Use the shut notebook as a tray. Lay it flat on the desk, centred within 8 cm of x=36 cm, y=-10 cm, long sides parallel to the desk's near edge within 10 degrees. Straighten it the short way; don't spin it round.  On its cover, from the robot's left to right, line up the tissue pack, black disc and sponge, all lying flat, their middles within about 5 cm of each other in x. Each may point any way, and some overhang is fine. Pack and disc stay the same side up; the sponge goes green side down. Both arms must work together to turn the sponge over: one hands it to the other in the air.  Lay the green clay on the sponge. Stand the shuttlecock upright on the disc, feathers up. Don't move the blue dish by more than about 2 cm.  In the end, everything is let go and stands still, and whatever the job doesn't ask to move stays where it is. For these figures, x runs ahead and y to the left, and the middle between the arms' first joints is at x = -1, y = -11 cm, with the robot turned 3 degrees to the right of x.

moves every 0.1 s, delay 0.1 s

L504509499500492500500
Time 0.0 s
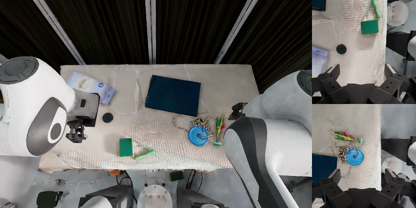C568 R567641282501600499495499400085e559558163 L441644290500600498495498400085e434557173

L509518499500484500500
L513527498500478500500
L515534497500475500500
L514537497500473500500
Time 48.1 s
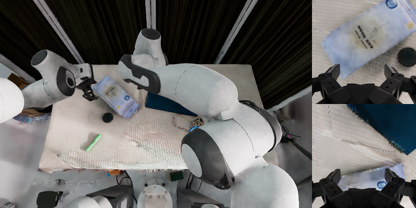C568 R474694363473596497545509411085e540589266 L424698350527596511526504404085e410567251

R470511513502482503500 L509499471500471496500
R477511511502487502500 L507498479499479497500
R477511510502488502500 L507497481499480497500
R478510509502488501500 L506497485499480497500
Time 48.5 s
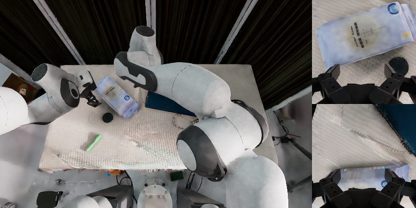C568 R468695365472596494558512419085e539595269 L426699342526595517548503412085e413563247

R478509508501488501500 L507497486500481497500
R482509507501491501500 L506497489500486498500
R483509507501492501500 L506497490500487498500
R484510507501492501500 L505497491500487497500
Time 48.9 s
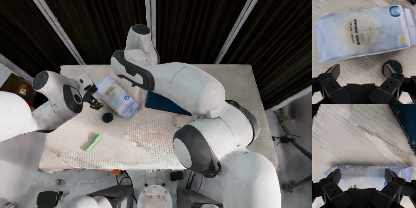C568 R464696366472596492565513425085e537599270 L427699339524595521560502420085e416561244

R483509506501492501500 L505498491500487497500
R482509506501492501500 L505498491500486497500
R482510505502492501500 L506498491500486497500
R484509505501494501500 L506498494499489497500
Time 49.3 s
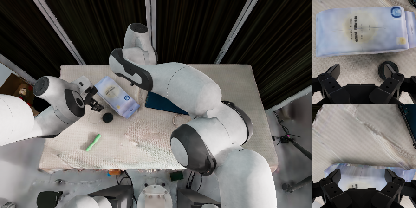C568 R462696367471595491571515431085e536602271 L428700336523594524570502428085e417560243

R487509504501495501500 L505497496499493498500
R490508503500497500500 L504496499500495498500
R492508502 L503496501500496498500
R492508502 L504496502500496498500
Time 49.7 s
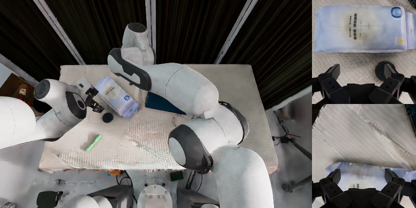C568 R461696368471595491572515432085e535605272 L428700334522594524572501430085e418559242

R492508501 L504497502500496498500
R492507501 L504497502500497498500
R495505501 L502498501
R498503501
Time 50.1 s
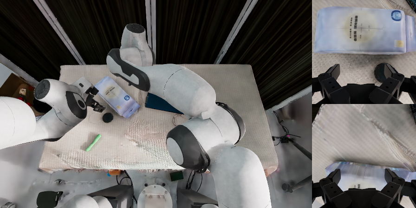C568 R458698368471595490573515433085e534607272 L429699335523594525574500433085e418559242

R501500502
R503499501
R503498501
R502499499
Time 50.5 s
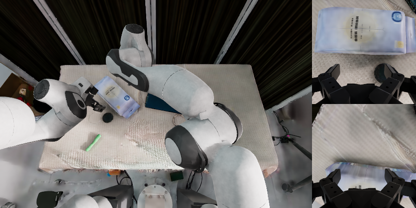C568 R458698368471595490573515433085e533608273 L428699335523594525574500433085e418559242

hold
R500499498
R500499498
R500499498
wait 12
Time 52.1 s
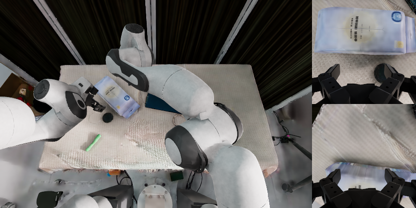C568 R458698368472595491573515434085e533608272 L429699335523594525574500433085e418559242

hold
hold
hold
R499515499 L502515503500501500500
R498530498500502501500 L503530507500502500500
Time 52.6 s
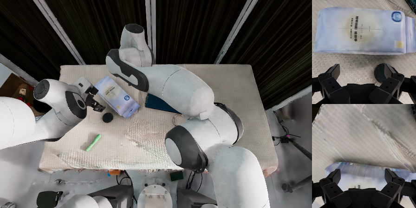C568 R459698368472596490573515434085e533608272 L429699335523594525574500433085e417559242

R497529499 L503530507
R494534501501502502500 L504536510
R492536502502502502500 L504538513
R488530500502502502500 L506532518
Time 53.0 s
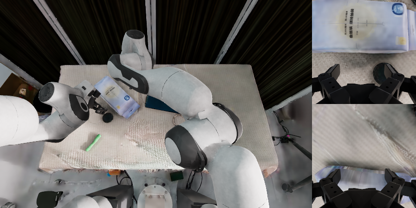C568 R459706366473596489573513433085e533609273 L430706334524594524573499432085e415562247

R485524497502501502500 L508526521
R482515494502501502500 L511517524
R480508493502501502500 L513510526
R479504492502502502500 L513504527
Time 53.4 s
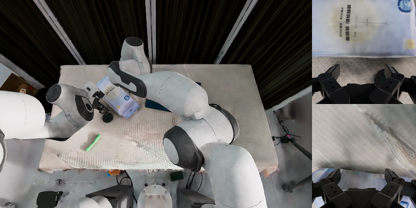C568 R457712363473596489573513433085e532611273 L432712336525594523573498431085e413567253

R480502490502502502500 L512501526
R482501489 L512500524
R480501486 L514498525
R480500486 L514497523
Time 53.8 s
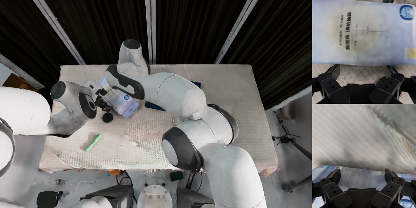C568 R455712362472596491573515433085e531610272 L434712339523594524573499432085e415568255

R480499485 L513496522
R480496485 L513493522
R480494485 L513489522
R480480485 L513476522
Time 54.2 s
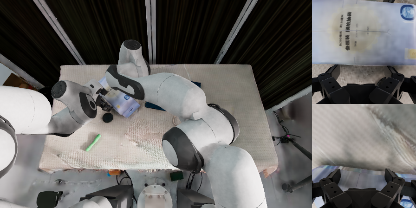C568 R455712363472596493572515432085e531609272 L434712339523594523573499432085e416568255

R479468484 L513462522
R491462483498505502500 L522455523502506500500
R504461482497510501500 L532452523502511500500
R517473480496515502500 L544463524502516499500
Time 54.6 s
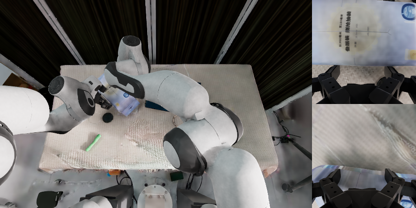C568 R457703364473596495570516430085e533603270 L436705341524595522571498430085e418565252

R525485479496518503500 L552475524503519499500
R520494478497517503500 L548486522503518499500
R521499478498518503500 L550494522502520499500
R521499479499520503500 L551497523502522499500
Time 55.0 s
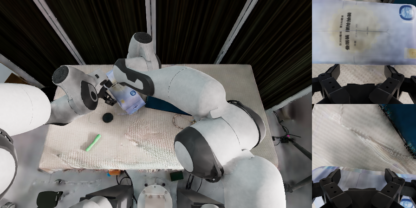C568 R469700363473596498559515421085e538593268 L445699344527595519561499421085e422562249

R515497482499518504500 L547499523502520499500
R517495484500518504500 L551501524502521498500
R519493485500519504500 L554503525502522498500
R513493487500517504500 L549503523502520498500
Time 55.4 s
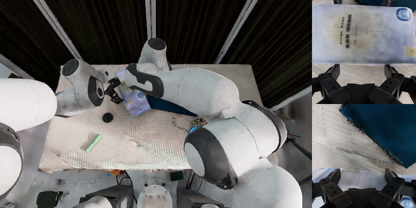C568 R482702361473596502543514411085e542586265 L455698346529595514546499411085e423564252

R515492487501518503500 L553504523501521497500
R516492489501519503500 L556505523501523497500
R509491490501516503500 L550505522501520497500
R512491492501517504500 L554505522501521497500
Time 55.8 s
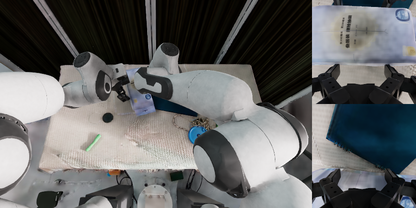C568 R496702359475596507524513404085e546580261 L466698350531595508527499404085e424567257

R514491493502519504500 L558506521501523497500
R508491494502516504500 L552506519501520498500
R509491495502517503500 L555506519501521498500e511524529
R507491496502516503500 L554507518500520497500
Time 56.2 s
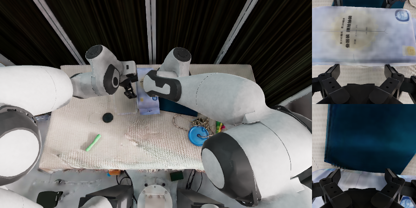C568 R508702357476596511507513401085e549576258 L477697353532595503510499400085e425571262

R505490498503516504500 L552507517500520498500
R494490500503511504500 L542508514500515498500
R490490501503509504500 L538509512500513498500
R487490502503508503500 L535510511500512498500
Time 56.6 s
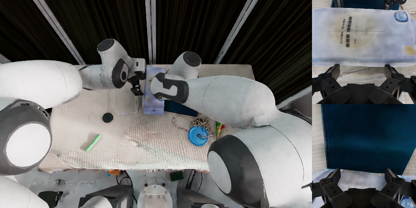C568 R517703355478596514493513401085e551574256 L486697356533594498496499400085e428574266

R485490503503507503500 L533509510500511498500
R484489504503506503500 L532509509500511498500
R483489505503505503500 L531509508500510498500
R481489505504505503500 L529508508500509499500
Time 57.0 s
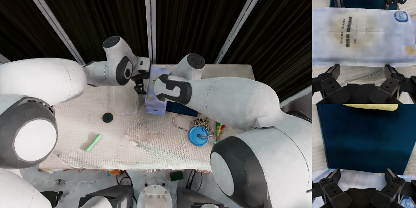C568 R520703354479597516486513402085e551573255 L490697357533594496489499401085e429576268

R481489506504504503500 L529508507501508499500
R480490506504504503500 L528508507500508499500
R480490506503504503500 L528508506500508499500
R477490507503502504500 L524508505500506498500
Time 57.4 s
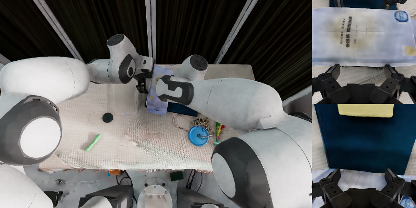C568 R524703354480597517481513403085e552572255 L493697358532594494484499401085e430578269

R474490508503501503500 L522508505500505498500
R472490508504500503500 L519508504500504498500
R471490508504500503500 L519508504500504499500
R471490508504499503500 L519508503500504499500
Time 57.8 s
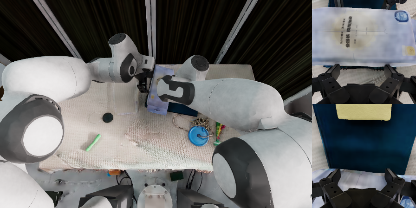C568 R524703354480597517479513403085e552572254 L494698358533594493482499402085e430579270

R471490508503499503500 L518507503500504499500
R471489508503499503500 L518507503500503499500
R471489508503499503500 L518507503500503499500
R470500509503499503500 L517518504500503499500
R468511511503499503500 L516529505500503499500
R468517511503499503500 L516534506500503499500
R468521512504499503500 L516535507501503498500
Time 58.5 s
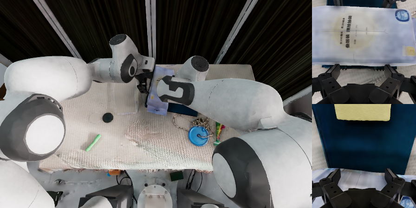C568 R525705353481597517479513403085e552572255 L494701358532594492482498402085e430580272

R469515513504499504500 L516527508502503498500
R470508514504499504500 L515519508502503498500
R478501513504498504500 L508514510503502498500
R487499511504498504500 L501512512503502499500
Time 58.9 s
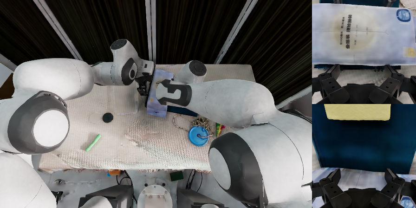C568 R524709353481597518478513403085e552574257 L493706358533594491481497402085e430584274

R497499509504498503500 L492512513503502499500
R507499507503498503500 L483512514502502499500
R518492502501498502500 L477508514503502504475
R526484498499498501500 L474505513504502510475
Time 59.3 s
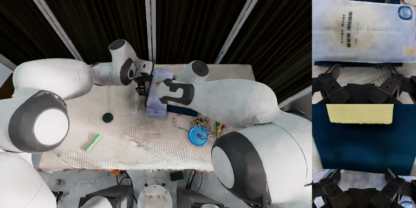C568 R526709353480596518478514403085e553574257 L491708359532594491481498402083e429584274

R530477494498498501500 L474501511505502514478
R532477490497498501500 L482500508504502512487
R534480487496497501500 L490498506503501509500
R535485486495497500500 L494498504502500506500
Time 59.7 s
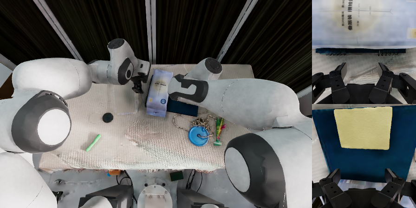C568 R538704352480597516477511403085e558571254 L485708361525597494479499402060e430584274

R536490486495497500500 L494500503501500505500
R537494487495497500500 L493502503501500504500
R537497488496497499500 L493502502501500504500
R538499489496497499500 L495502502501500503500
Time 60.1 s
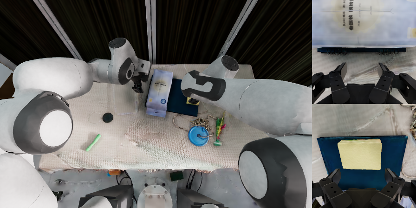C568 R551702347480597511477506403085e562568250 L484708362523597495479500402060e431583274

R538500489496497499500 L498500502
R535500491496496499500
R526499494497496499500
R516506498498496499500
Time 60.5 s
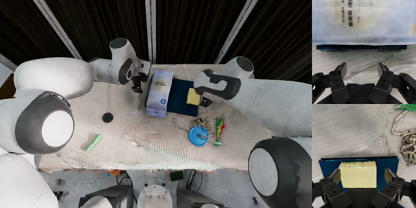C568 R564702342481598507476502403085e566567249 L483708362521598495479500402060e432583274

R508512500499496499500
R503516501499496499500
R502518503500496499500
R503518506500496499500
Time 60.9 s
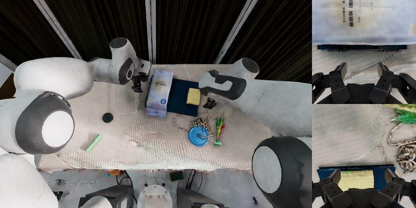C568 R568704339481598504476499403085e567567249 L483708362520598496479500402060e432583273

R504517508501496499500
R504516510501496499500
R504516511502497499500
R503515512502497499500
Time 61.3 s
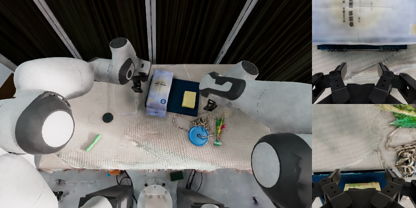C568 R570707338480598503476498403085e568568250 L483708362520598496479500402060e432583273

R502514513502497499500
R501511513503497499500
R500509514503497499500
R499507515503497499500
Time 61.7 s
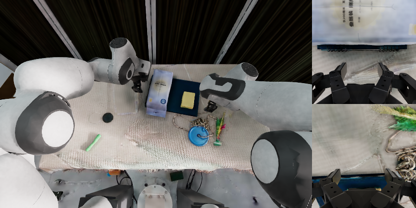C568 R571709338481598502476498403085e568569251 L483708362520598496479500402060e432583273

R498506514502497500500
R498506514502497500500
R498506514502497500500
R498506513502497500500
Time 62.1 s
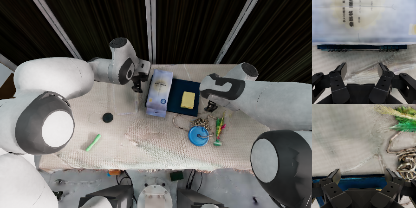C568 R571710338481598503477499403085e569570252 L483708362520598496479500402060e432583273

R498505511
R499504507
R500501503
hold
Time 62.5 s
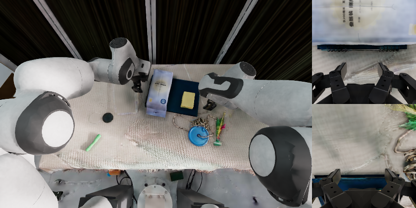C568 R570711341481598504479500402085e569571254 L483708362520598496479500402060e432583273

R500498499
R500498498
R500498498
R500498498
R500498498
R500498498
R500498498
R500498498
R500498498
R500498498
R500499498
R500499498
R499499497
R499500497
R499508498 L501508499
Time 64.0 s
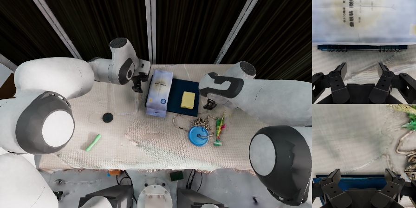C568 R571711342481598504479500402085e570571254 L484708362521598496479500402060e432583274

R498514500 L502514499
R498518501 L502518499500499500500
R498521504 L502519499
R498518505 L501514500
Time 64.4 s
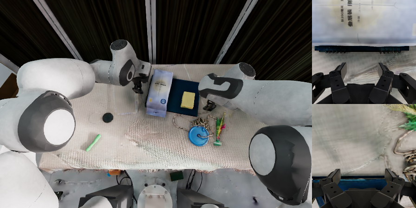C568 R570713340481598503479499402085e570572254 L484712362522597495479500402060e431585275

R498517506 L500511501
R498516508 L500509502
R499514508 L499506502
R499514509 L499507502
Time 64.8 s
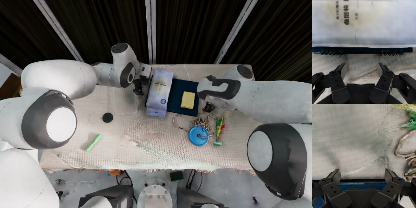C568 R570716340481598503479499402085e570573256 L485714361523597495480500402060e431586276

R499514509 L499508502
R498515509 L500509502
R498516510 L500510502
R498514510 L500508502
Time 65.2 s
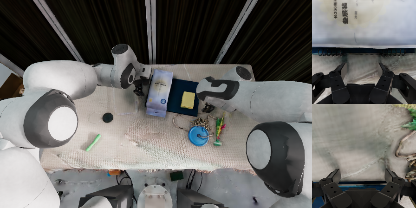C568 R569718339481598503479499402085e570574257 L485716361523597495479500402060e431587277

R499512510 L499505502
R499509511 L498503502
R499508511 L498503502
R499508511 L498503502
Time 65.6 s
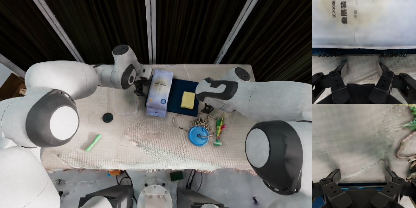C568 R569719339481598502479498402085e570575257 L486717361523597495479500402060e432588277

R499508511 L498503502
R499508509 L498503502
R499506507 L498503501
R499506505 L498503501
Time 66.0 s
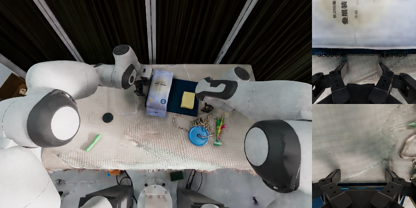C568 R569719341481598503480499402085e570575258 L486717361522597495479500402060e432588277

R499507504 L498503501
R499506503 L498503501
R499506503 L498503501
R499500503 L498497501
R499494503 L498491501
R497496503 L500492500
